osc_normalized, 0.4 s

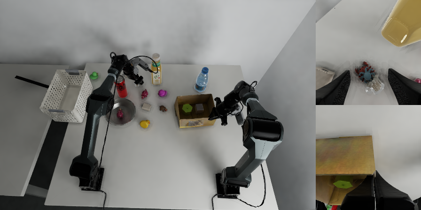R 287 -244 92, -7 42 -90, -99 -12 3, 3. L 559 154 33, 26 -31 -91, -70 -71 4, 70. Camera -167 -8 939, 52 3 -85, 5 -100 -1

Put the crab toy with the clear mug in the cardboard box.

[-0.003, -0.001, 0.001, 0.000, 0.000, 0.000, 1.00, -0.004, 0.004, -0.075, -0.032, 0.025, 0.021, -0.48]
